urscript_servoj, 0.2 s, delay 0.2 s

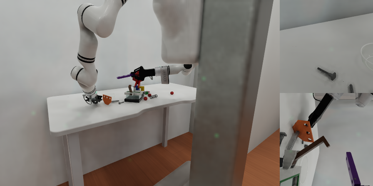R joints 15 111 -163 -72 61 -37 -126, 318 75 168, 66 74 -12, 2 15 99, 16. L joints -11 -92 -35 -40 -21 -35 149, 382 300 17, 73 -37 -57, -46 -89 0, 11. Camera -428 576 273, 78 -58 -24, -60 -80 0
servoj([0.2535, 1.9358, -2.8468, -1.2588, 1.0661, -0.6398, -2.2054]) # right
rq_move(188) # right
servoj([-0.1946, -1.6119, -0.6138, -0.6905, -0.3702, -0.6155, 2.6011]) # left
rq_move(210) # left

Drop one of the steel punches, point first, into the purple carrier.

rq_move(246) # right
servoj([-0.1894, -1.6118, -0.6139, -0.6981, -0.3726, -0.6105, 2.6084]) # left
rq_move(255) # left
